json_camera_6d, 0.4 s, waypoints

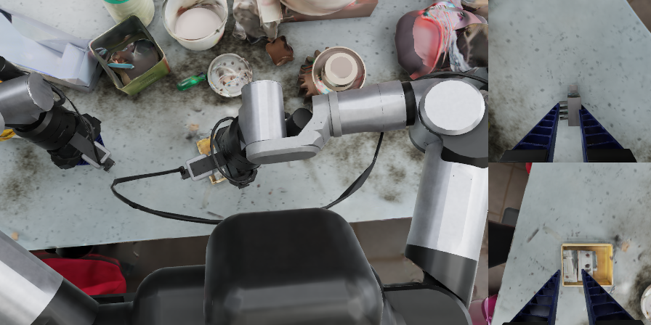R -43 8 954, -32 27 91, -39 -91 13, 34. L -327 -14 995, 27 34 90, -56 81 -14, 30. Camera 1024, 0 -15 -99
{"right": {"position": [-0.043, 0.008, 0.954], "rotation": [-0.863, 0.313, -0.396, -0.392, -0.910, 0.133], "gripper": 0.034}, "left": {"position": [-0.327, -0.014, 0.995], "rotation": [0.781, 0.470, -0.411, -0.564, 0.814, -0.141], "gripper": 0.030}}

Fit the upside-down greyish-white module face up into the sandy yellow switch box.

{"right": {"position": [-0.042, 0.008, 0.954], "rotation": [-0.863, 0.312, -0.396, -0.391, -0.911, 0.133], "gripper": 0.033}, "left": {"position": [-0.327, -0.018, 0.971], "rotation": [0.782, 0.469, -0.410, -0.563, 0.814, -0.143], "gripper": 0.000}}
